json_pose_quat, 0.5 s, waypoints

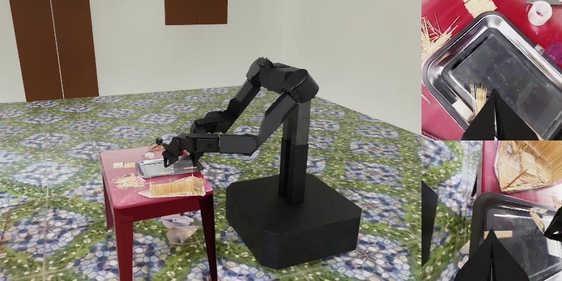R 459 3 16, 31 59 -75, 92 0 38, 0. L 604 -4 31, 33 -39 -86, -73 -68 3, 0. Camera 963 1701 792, -31 -89 -34, -94 33 0
{"right": {"position": [0.459, 0.003, 0.016], "rotation": [0.082, -0.617, -0.702, -0.346], "gripper": 0.000}, "left": {"position": [0.604, -0.004, 0.031], "rotation": [0.120, 0.885, -0.379, 0.240], "gripper": 0.000}}

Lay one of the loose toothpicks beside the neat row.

{"right": {"position": [0.457, 0.003, 0.013], "rotation": [0.084, -0.620, -0.703, -0.339]}, "left": {"position": [0.612, 0.003, 0.045], "rotation": [0.110, 0.881, -0.381, 0.258]}}
